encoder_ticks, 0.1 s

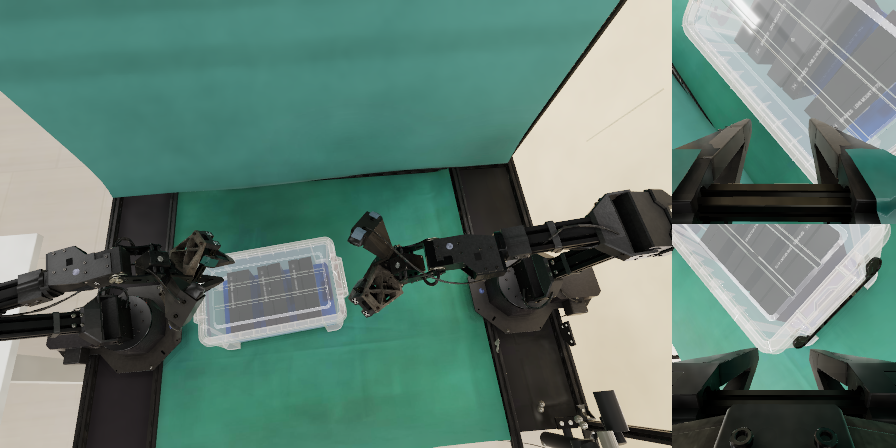R joints 1 -14 25 1 44 45, -7 -66 227, -1 57 -82, 70 -58 -41, 41. L joints 13 -42 43 -2 52 64, 56 199 240, 10 -58 -81, -61 61 -51, 41. Camera -181 -14 985, 39 -3 -92, -10 -100 -1
2059,1893,2331,2054,2552,2562,41,2199,1572,2541,2029,2643,2772,41

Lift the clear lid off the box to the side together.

2070,1999,2181,2053,2722,2721,40,2236,1614,2487,2047,2793,2929,40
